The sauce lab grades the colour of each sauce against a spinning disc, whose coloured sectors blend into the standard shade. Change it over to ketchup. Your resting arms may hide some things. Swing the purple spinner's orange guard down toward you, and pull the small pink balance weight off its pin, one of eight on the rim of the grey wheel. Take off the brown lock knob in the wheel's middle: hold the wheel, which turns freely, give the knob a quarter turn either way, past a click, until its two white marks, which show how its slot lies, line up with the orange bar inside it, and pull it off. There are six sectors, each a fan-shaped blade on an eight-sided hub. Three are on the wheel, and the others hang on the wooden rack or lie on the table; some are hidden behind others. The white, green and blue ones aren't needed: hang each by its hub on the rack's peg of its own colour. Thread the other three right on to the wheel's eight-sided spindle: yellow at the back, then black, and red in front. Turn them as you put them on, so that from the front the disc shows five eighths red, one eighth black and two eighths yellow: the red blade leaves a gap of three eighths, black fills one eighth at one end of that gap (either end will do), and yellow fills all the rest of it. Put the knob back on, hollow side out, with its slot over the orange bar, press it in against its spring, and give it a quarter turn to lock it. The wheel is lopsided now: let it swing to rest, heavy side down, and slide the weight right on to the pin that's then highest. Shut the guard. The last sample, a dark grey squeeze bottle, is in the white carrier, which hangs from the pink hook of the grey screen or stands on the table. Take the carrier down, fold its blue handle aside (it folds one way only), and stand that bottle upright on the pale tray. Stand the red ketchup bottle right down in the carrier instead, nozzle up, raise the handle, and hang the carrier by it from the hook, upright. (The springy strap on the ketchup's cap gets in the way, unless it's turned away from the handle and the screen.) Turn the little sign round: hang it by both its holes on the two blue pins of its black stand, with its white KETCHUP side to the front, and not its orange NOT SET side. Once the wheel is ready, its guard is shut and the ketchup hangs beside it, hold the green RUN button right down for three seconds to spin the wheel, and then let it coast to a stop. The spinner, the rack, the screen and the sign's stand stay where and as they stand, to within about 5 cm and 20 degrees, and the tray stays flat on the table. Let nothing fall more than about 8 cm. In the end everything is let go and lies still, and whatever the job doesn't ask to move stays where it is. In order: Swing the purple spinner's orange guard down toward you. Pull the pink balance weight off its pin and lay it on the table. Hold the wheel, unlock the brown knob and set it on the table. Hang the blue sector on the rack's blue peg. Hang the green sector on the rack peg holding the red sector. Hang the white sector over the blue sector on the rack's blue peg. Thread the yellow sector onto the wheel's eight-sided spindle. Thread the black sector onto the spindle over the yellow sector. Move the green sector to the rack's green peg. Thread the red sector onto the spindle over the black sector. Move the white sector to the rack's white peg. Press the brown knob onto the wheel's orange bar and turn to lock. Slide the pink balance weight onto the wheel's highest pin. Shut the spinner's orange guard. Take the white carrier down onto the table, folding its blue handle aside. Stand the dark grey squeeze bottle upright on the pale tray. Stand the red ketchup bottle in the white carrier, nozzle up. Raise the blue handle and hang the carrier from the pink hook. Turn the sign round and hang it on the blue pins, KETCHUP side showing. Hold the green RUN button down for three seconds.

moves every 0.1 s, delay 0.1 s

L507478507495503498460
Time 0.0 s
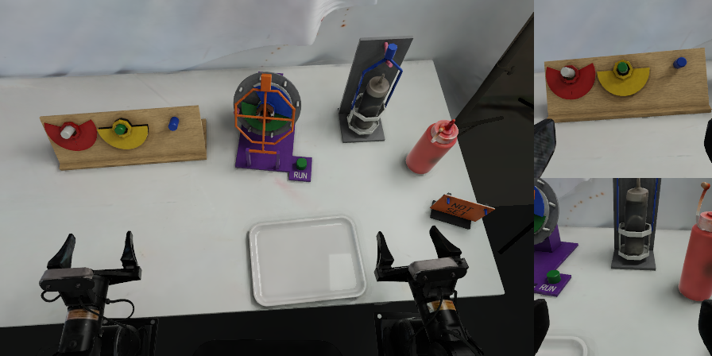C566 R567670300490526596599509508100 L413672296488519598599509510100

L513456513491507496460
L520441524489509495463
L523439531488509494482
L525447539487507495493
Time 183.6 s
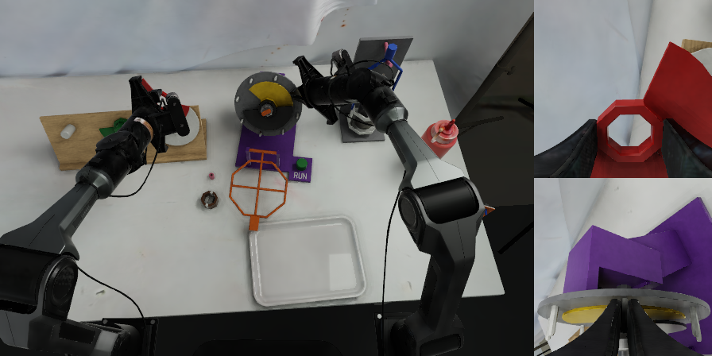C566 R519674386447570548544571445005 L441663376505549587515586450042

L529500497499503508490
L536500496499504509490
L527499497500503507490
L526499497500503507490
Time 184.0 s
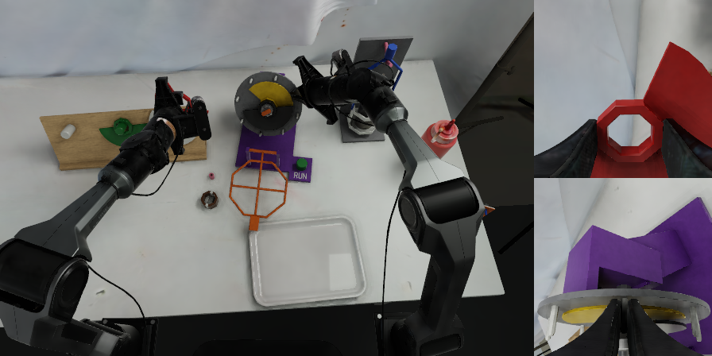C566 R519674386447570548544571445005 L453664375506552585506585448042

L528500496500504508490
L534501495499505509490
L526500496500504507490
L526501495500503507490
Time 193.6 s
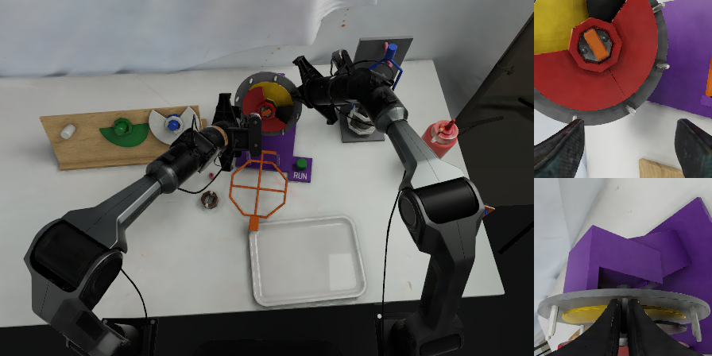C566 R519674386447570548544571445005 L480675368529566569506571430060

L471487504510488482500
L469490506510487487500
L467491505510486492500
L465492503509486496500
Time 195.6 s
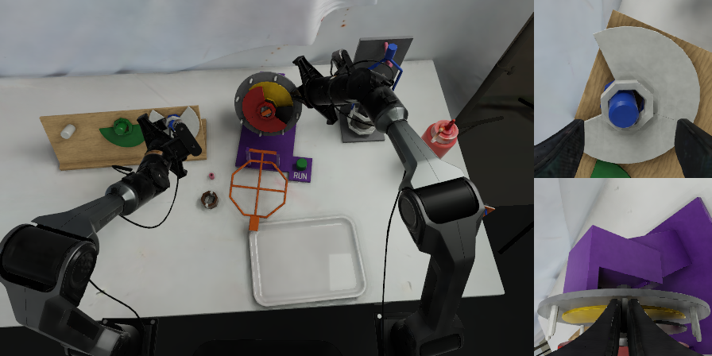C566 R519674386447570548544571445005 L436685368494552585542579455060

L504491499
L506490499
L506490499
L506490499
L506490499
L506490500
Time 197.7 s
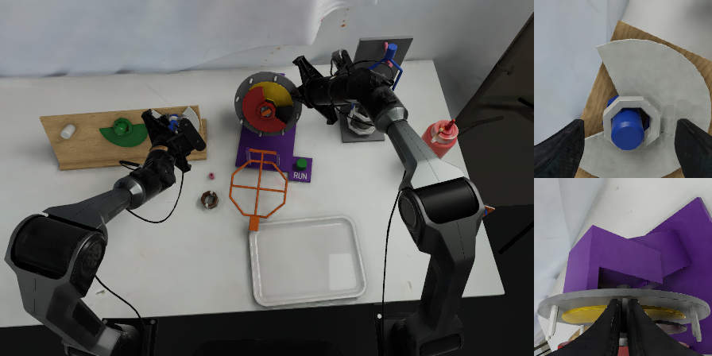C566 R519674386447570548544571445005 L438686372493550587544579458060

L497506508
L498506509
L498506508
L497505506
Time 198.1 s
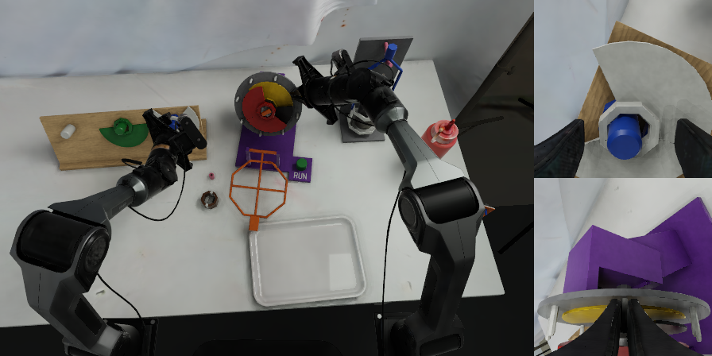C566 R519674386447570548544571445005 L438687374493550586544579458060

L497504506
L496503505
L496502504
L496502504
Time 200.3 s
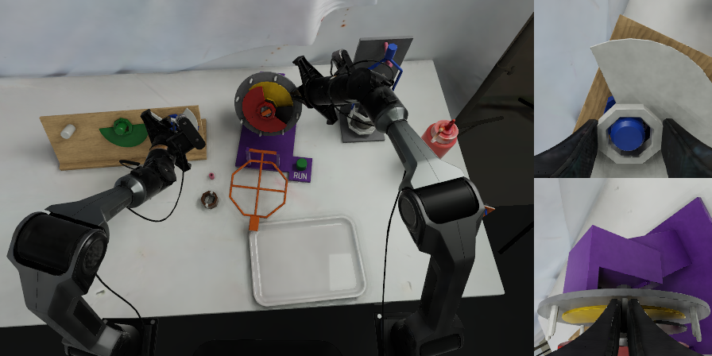C566 R519674386447570548544571445005 L437685371492550586545579458042

L500478463
L485483470
L471490481
L470496489
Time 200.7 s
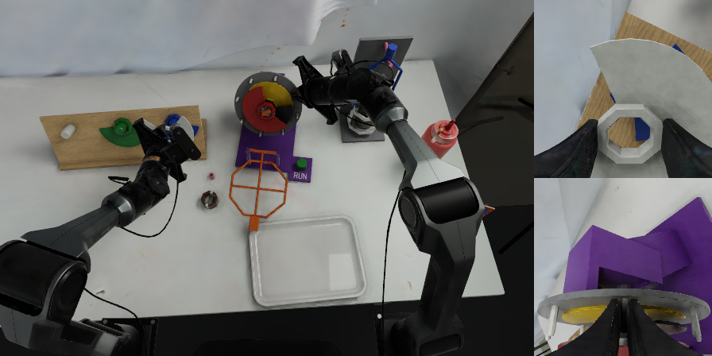C566 R519674386447570548544571445005 L434680362492550586545579459042

L466498493
L465498494501502501490
L462498495
L463498495
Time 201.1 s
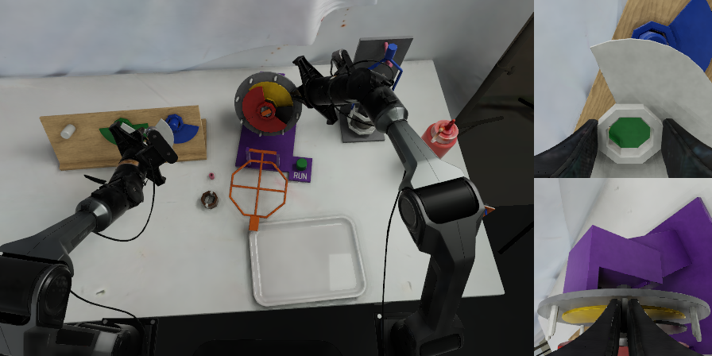C566 R519674386447570548544571445005 L421680361492550586545579458042

L464498495
L465498495
L464498495
L464498495501502500490
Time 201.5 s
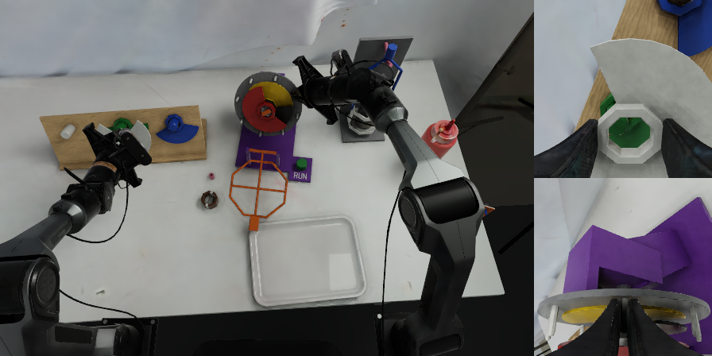C566 R519674386447570548544571445005 L408680360492550586544579458042

L463498496
L462497498502503500490
L472497499
L471496500
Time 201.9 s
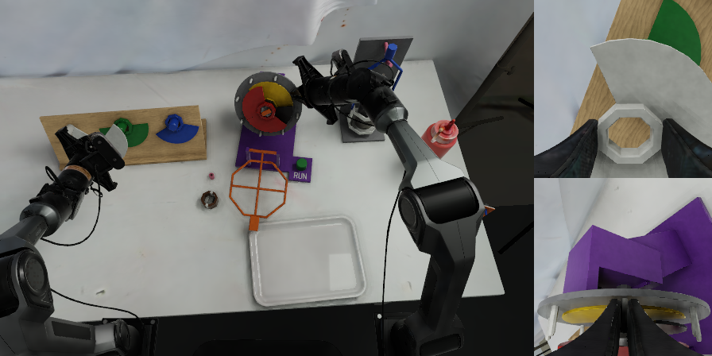C566 R519674386447570548544571445005 L394681358492550586543580458042

L468497500
L465497500
L477497499
L482500503
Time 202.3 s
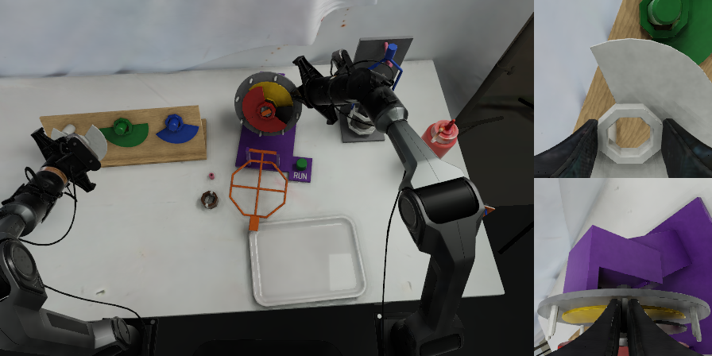C566 R519674386447570548544571445005 L382681358492550586543580458042

L484501506501502500490
L484502508
L485502506
L489501505
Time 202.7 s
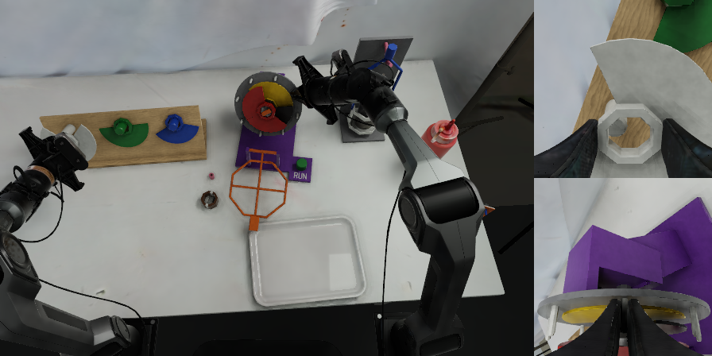C566 R519674386447570548544571445005 L376682359493550586542580457042

L492500504
L496499503
L500499505
L503500507
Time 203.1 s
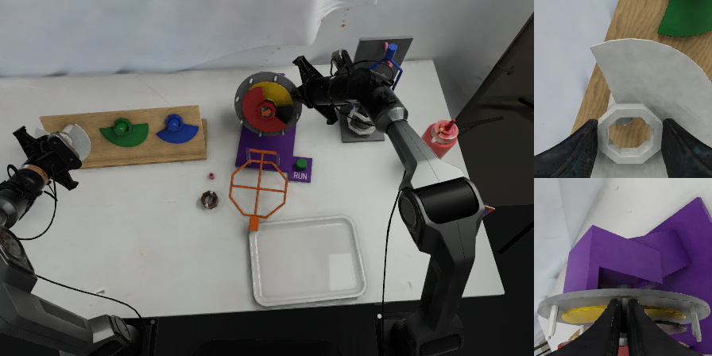C566 R519674386447570548544571445005 L374683360493550586542580457042

L504500507
L504500507
L504500507
L505499506
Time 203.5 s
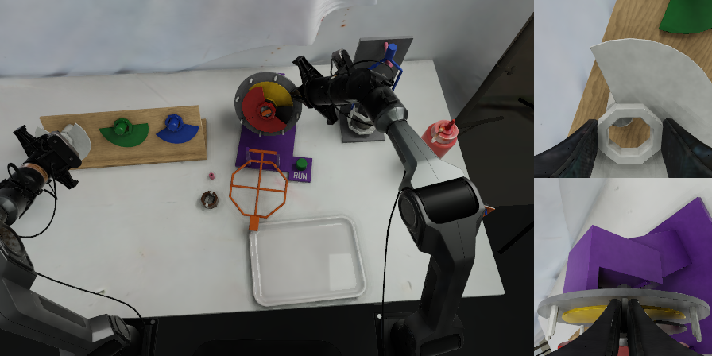C566 R519674386447570548544571445005 L373684362493550586542580457042

L504498504
L505497503
L504497503
L504497502
L505497502
L504497502
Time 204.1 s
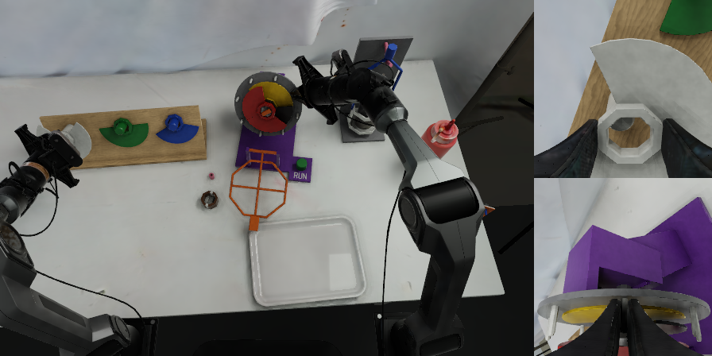C566 R519674386447570548544571445005 L373685363493550586543580457042

L503497501
L502498500
L501498500
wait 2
L498497500500501500490
L495495501500502499490
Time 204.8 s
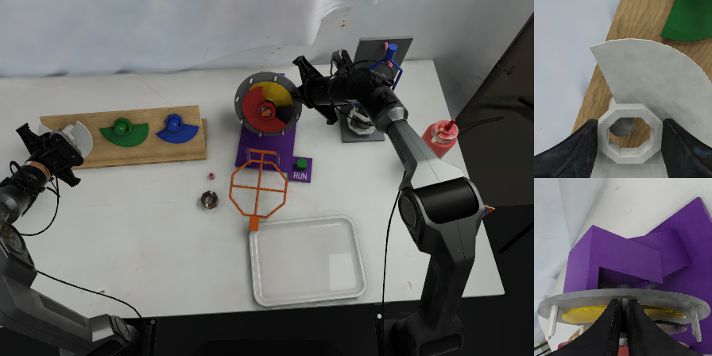C566 R519674386447570548544571445005 L374684363494549587543580458042

L495495501
L496497500
L496500499
L496501499
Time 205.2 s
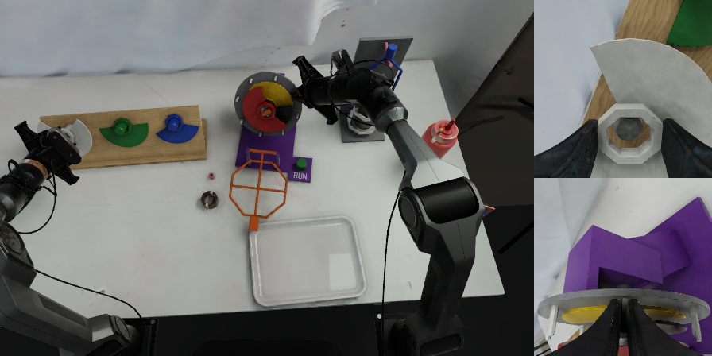C566 R519674386447570548544571445005 L374683364496549587543580457042

L496500499
L496500499
L497501499
L498501499
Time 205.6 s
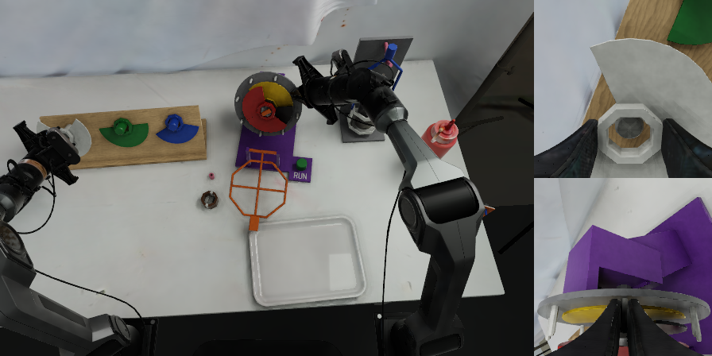C566 R519674386447570548544571445005 L374683364496549587543580457042

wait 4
L501502501
L501504502
L501505504
L501505505
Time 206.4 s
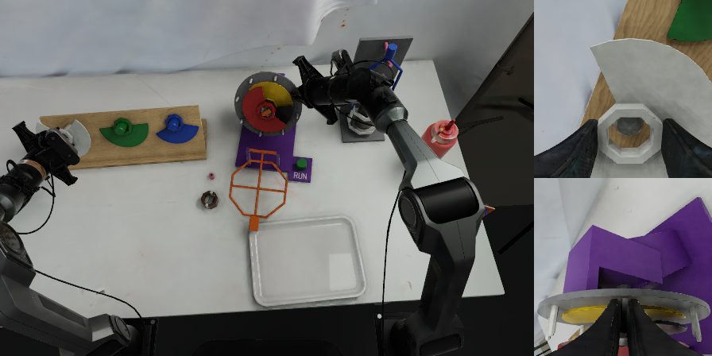C566 R519674386447570548544571445005 L373684364496549587542580457042

L500504506
L501504507
L502507511
L502509515
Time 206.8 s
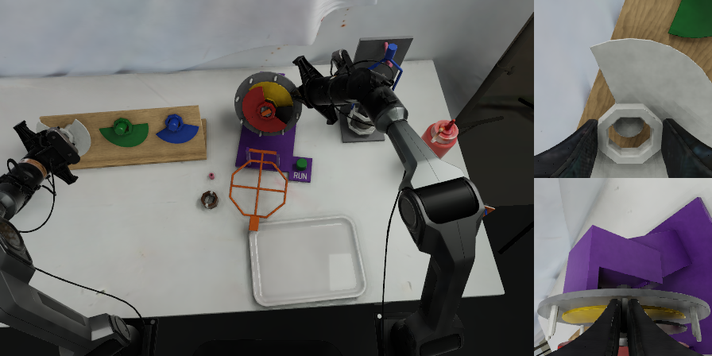C566 R519674386447570548544571445005 L373685365496549587543580457042

L501511518
L501512519
L500510514
L501508509
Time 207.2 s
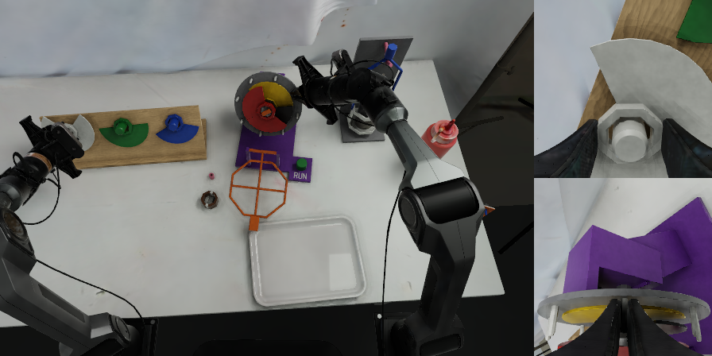C566 R519674386447570548544571445005 L373688371496549587543580457042

L501505504498499500517
L501503502498499500517
L501502501499499500513
L501504500
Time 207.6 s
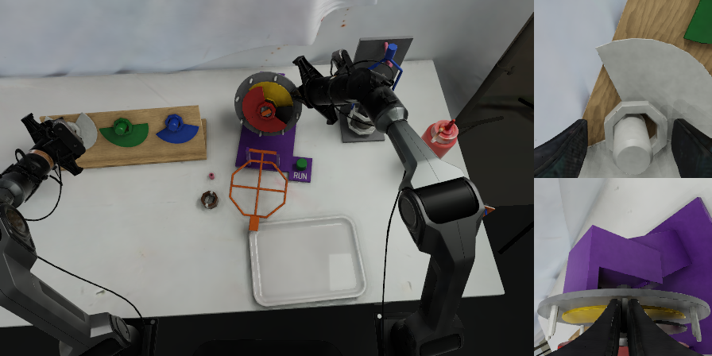C566 R519674386447570548544571445005 L372688372496549587543580458057

L502504500
L501504500
L501504499
L499495486
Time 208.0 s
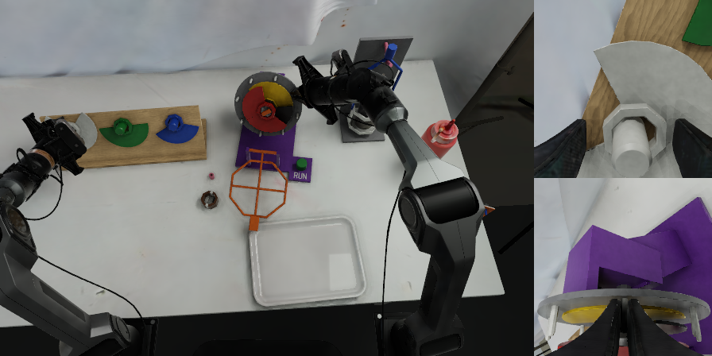C566 R519674386447570548544571445005 L373688372496549587542580457058

L499486473
L513488470496498499500
L525491473493496499500
L533498478490495499500
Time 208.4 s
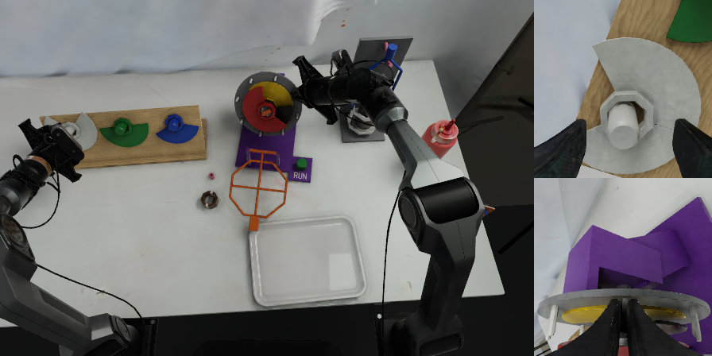C566 R519674386447570548544571445005 L376685365494552585544578455058

L538504480489494499500
L538508479488492500500
L538510478487491500500
L527508483491492500500
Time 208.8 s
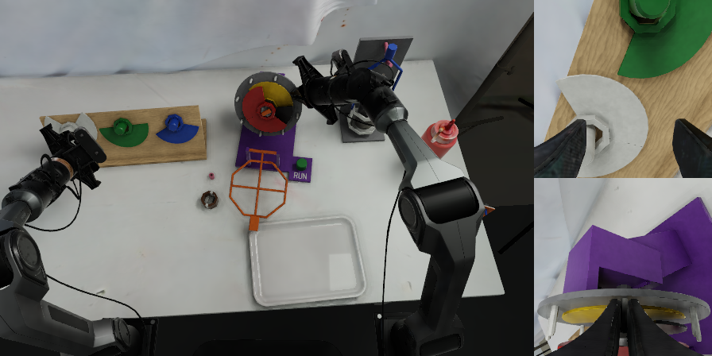C566 R519674386447570548544571445005 L389688359489563577548571448058

L523506484492492501500
L523505482491492502500
L523504484491490503500
L521504486490492501500
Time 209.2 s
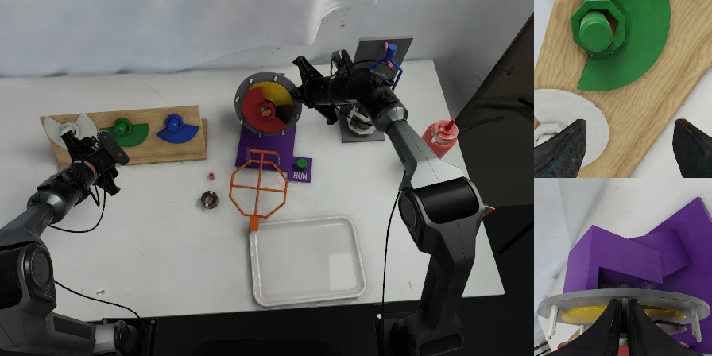C566 R519674386447570548544571445005 L398690355481570569551567446058

L526506486487492501500
L527505488487493501500
L533505490486493500500
L536507492485494500500
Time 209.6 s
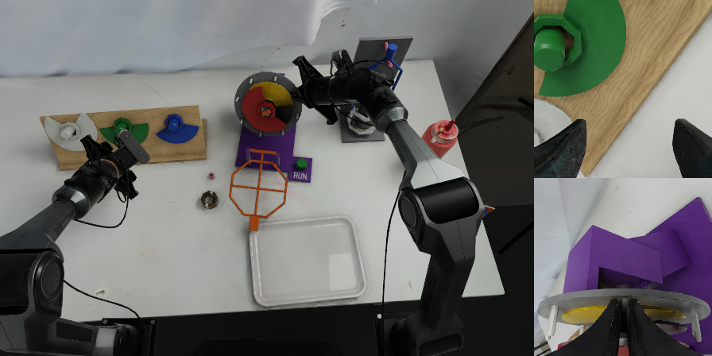C566 R519674386447570548544571445005 L407692351475578557554560441058

L537509493484495500500
L538511491484497499500
L539510490484499497500
L541511489483501496500
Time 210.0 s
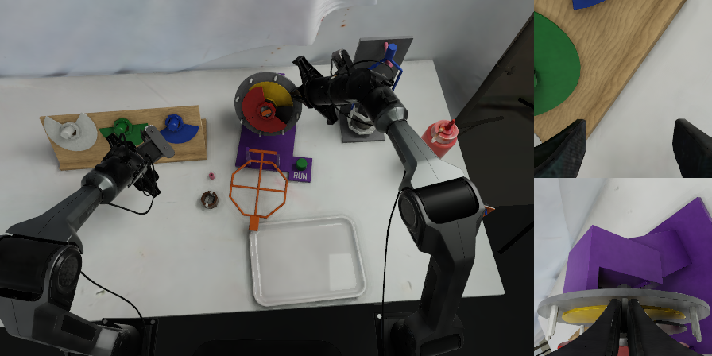C566 R519674386447570548544571445005 L420696349474587541558548434058

L529507492488501497500
L529506489488502497500
L532506487488503496500
L539506485487505495500
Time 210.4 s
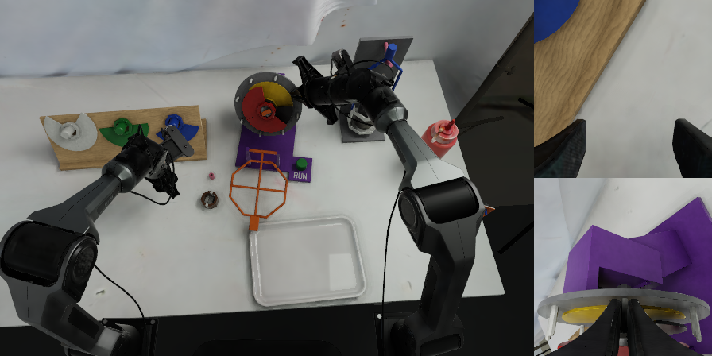C566 R519674386447570548544571445005 L431699347479593530559536427058

L530505488490504495500
L530504487489505495500
L532504485489505495500
L535503484488506495500
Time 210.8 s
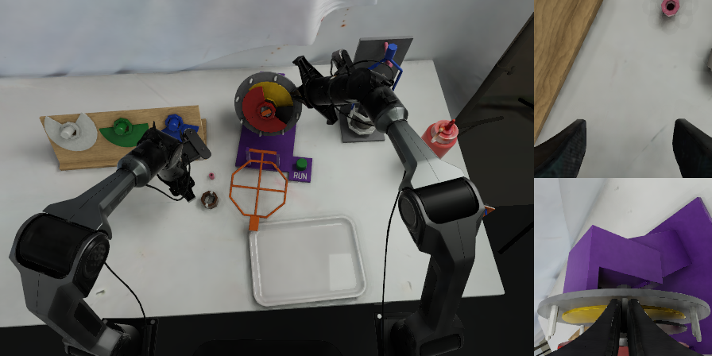C566 R519674386447570548544571445005 L442701344487597519557523421058

L530502485490505495500
L524505487491505496500
L519506489493504497500
L515507491494504497500
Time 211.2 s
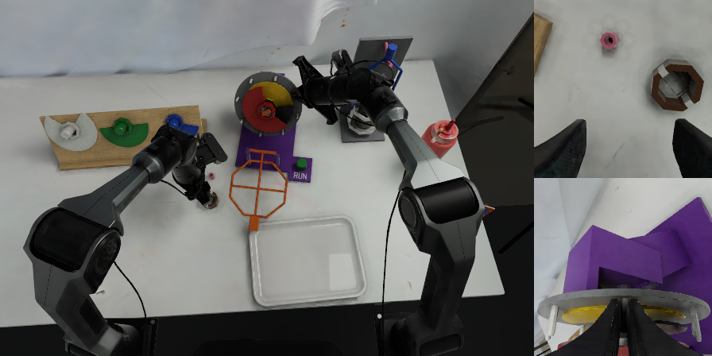C566 R519674386447570548544571445005 L451703340493599509554512417058

L513506493496503498500
L510505494497503498500
L509504495497502499500
L508504496497502499500
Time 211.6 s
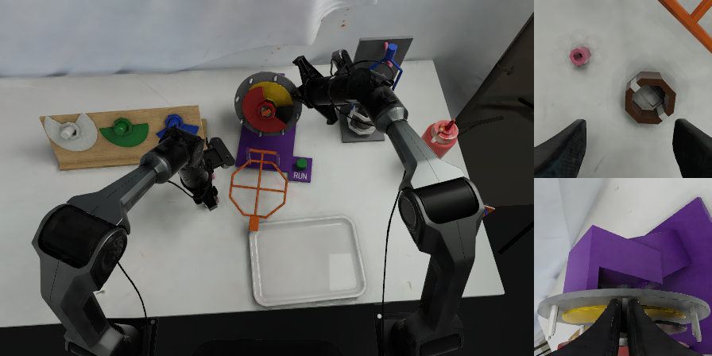C566 R519674386447570548544571445005 L455705338496600506552507415058

L507504496497502499500
L507504496497502499500
L506503497498502499500
L503501498
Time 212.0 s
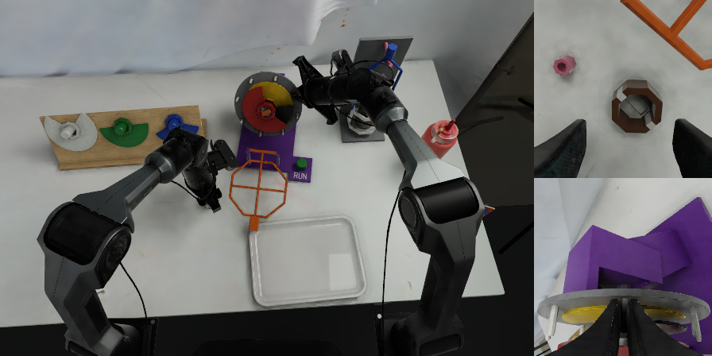C566 R519674386447570548544571445005 L458706336497600503551504414058

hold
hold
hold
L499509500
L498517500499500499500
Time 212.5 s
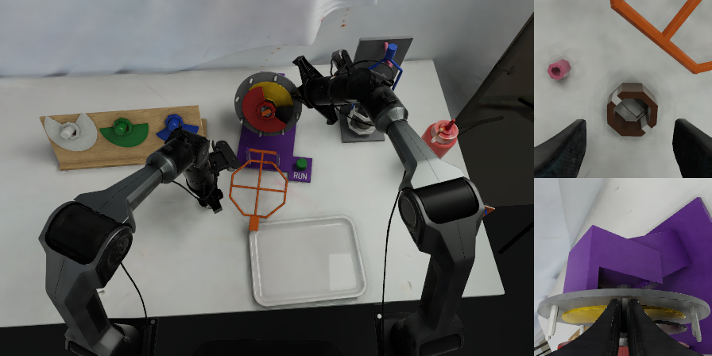C566 R519674386447570548544571445005 L458707336497600502550503414058

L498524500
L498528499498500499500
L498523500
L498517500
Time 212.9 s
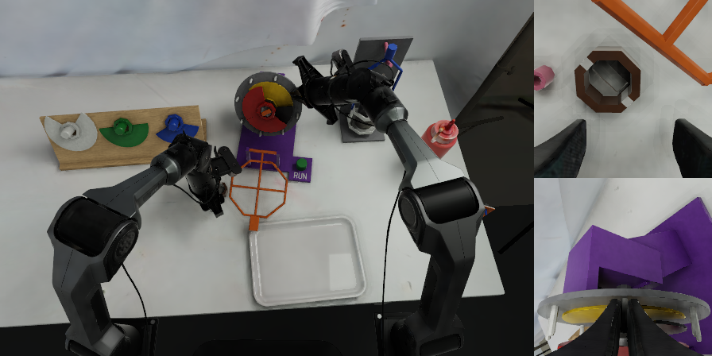C566 R519674386447570548544571445005 L459714335498600500549501413058

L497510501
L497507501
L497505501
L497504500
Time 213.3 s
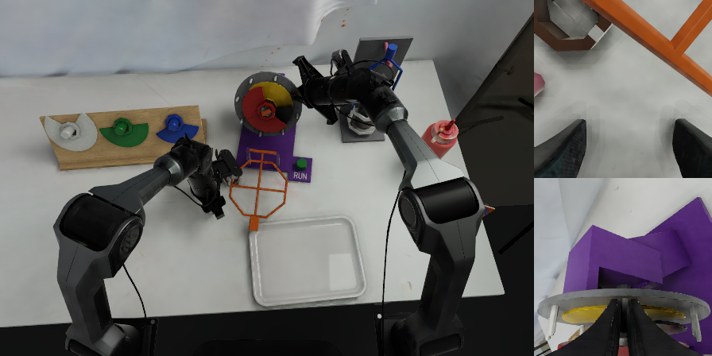C566 R519674386447570548544571445005 L459716335498600500549501413058

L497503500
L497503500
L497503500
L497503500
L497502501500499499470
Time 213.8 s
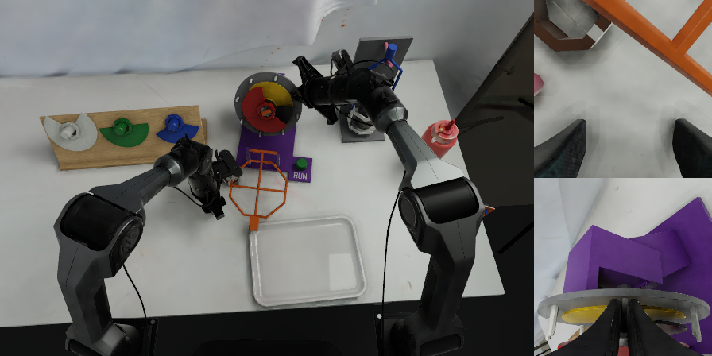C566 R519674386447570548544571445005 L459717335498600500549501413058

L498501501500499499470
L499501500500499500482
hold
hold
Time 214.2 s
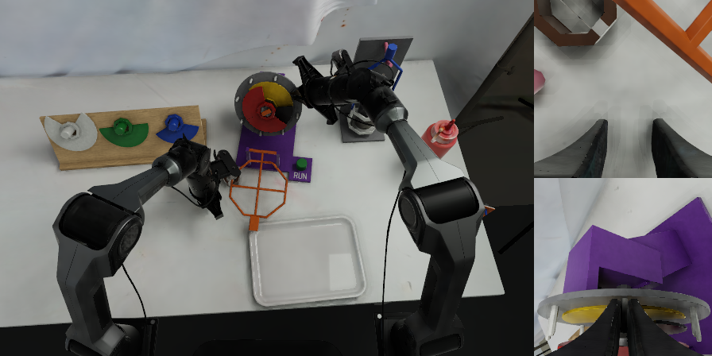C566 R519674386447570548544571445005 L458717335499600500550500413029

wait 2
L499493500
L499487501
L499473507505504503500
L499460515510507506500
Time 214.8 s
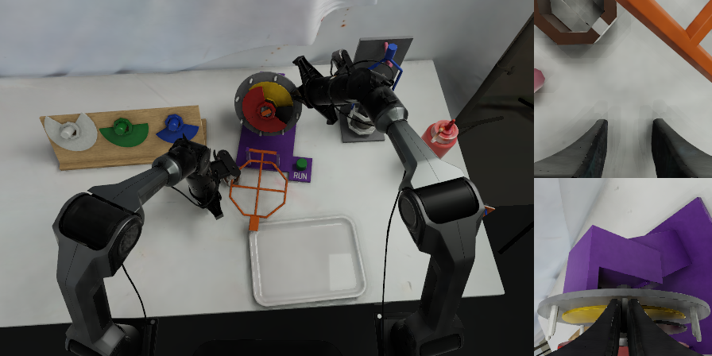C566 R519674386447570548544571445005 L458716335499600500550501414029

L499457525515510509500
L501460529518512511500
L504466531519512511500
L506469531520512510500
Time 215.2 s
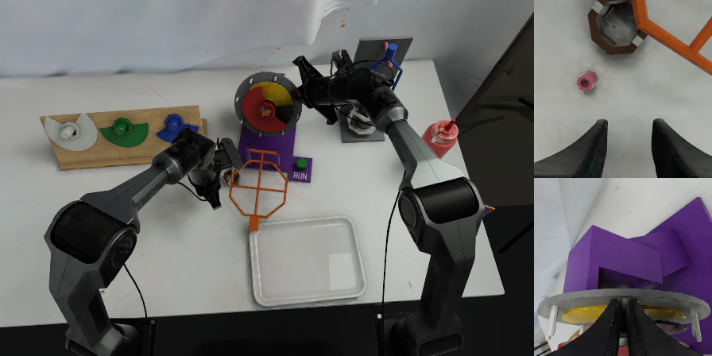C566 R519674386447570548544571445005 L458704344489598517539520410029

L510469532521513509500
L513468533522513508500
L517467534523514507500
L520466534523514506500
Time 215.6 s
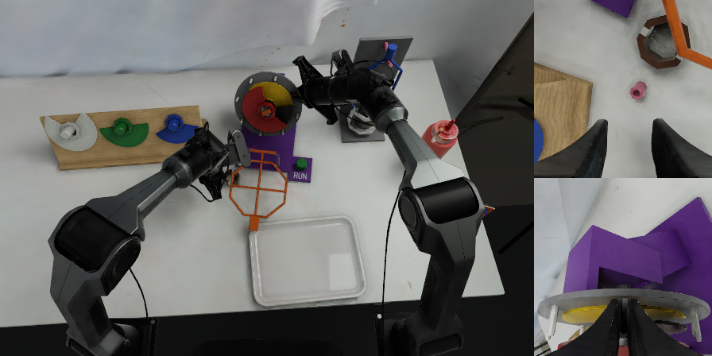C566 R519674386447570548544571445005 L461696353482591538522541412029

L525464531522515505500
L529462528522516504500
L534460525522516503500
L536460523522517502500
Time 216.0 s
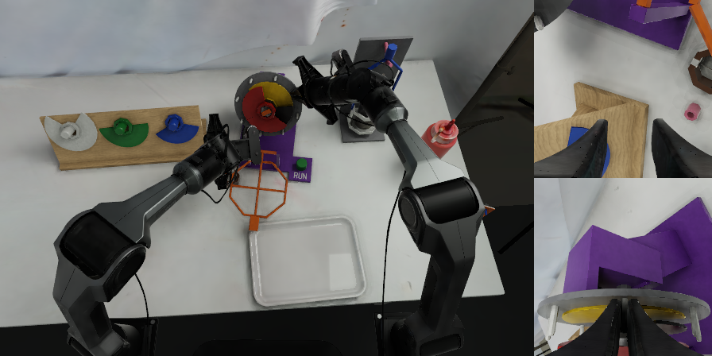C566 R519674386447570548544571445005 L470687361485580558504560420029

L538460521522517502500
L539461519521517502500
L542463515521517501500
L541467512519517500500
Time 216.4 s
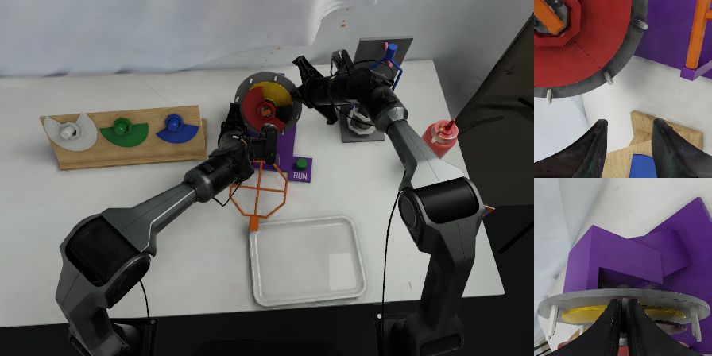C566 R519674386447570548544571445005 L482677366494565575488575434029

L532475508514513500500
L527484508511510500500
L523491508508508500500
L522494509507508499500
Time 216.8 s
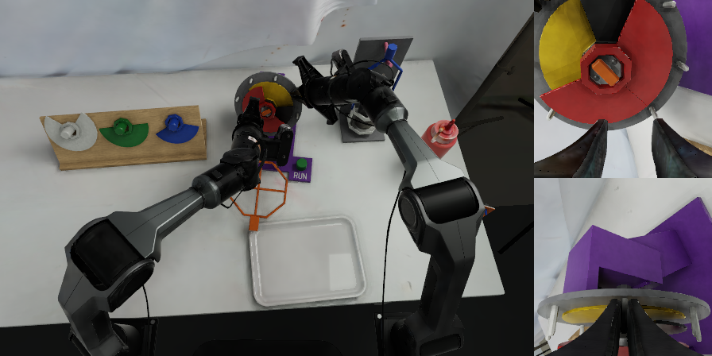C566 R519674386447570548544571445005 L491673368504556583480582446029

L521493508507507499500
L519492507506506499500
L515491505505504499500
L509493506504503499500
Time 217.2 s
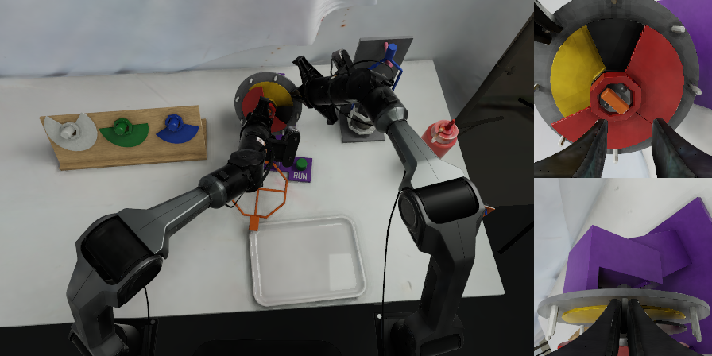C566 R519674386447570548544571445005 L496673370509552585476584451029

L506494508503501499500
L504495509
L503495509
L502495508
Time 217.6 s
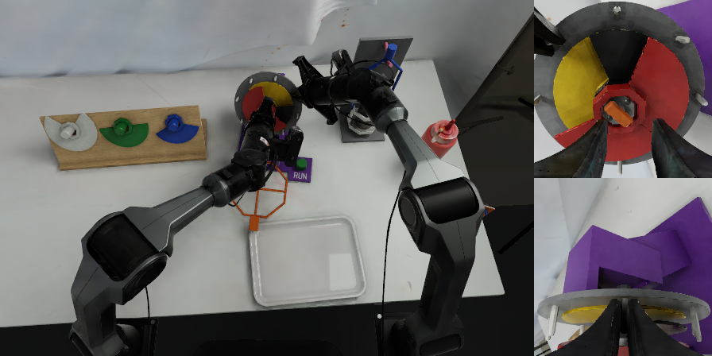C566 R519674386447570548544571445005 L498674372510552585476584452029

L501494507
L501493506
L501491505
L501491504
